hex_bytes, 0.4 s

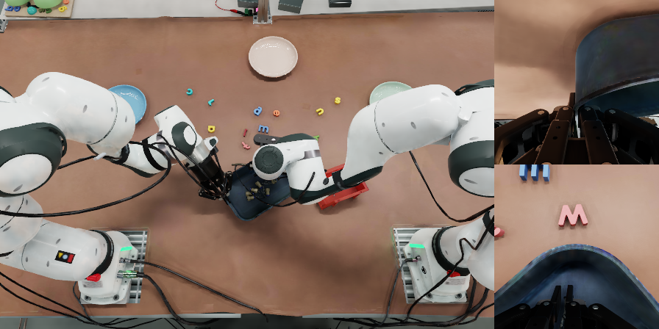R 56 1016 332, 5 97 25, 98 0 -18, 11. L -85 975 212, 46 66 -59, 85 -14 50, 5. Camera 1034, -2 94 33, 100 2 0

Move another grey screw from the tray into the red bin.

7FA801808800800800FF0800800800800800800FFC
